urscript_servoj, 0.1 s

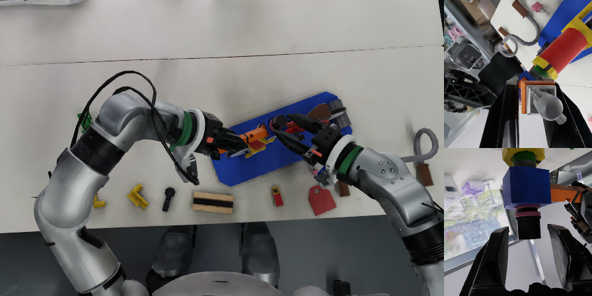R joints -121 -98 109 -16 -70 -22 -27, 308 -105 243, 52 74 -42, -74 64 22, 32. L joints -117 49 -96 25 45 -64 26, 283 -27 221, -7 -79 -61, 57 47 -67, 13. Camera 176 -7 862, 15 2 -99, 3 -100 -1
servoj([-2.1173, -1.7093, 1.9050, -0.2767, -1.2138, -0.3905, -0.4723]) # right
rq_move(155) # right
servoj([-2.0445, 0.8525, -1.6746, 0.4444, 0.7841, -1.1087, 0.4509]) # left
rq_move(213) # left

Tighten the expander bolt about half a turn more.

servoj([-2.1082, -1.6703, 1.9046, -0.2697, -1.1935, -0.3593, -0.4437]) # right
rq_move(153) # right
rq_move(255) # left
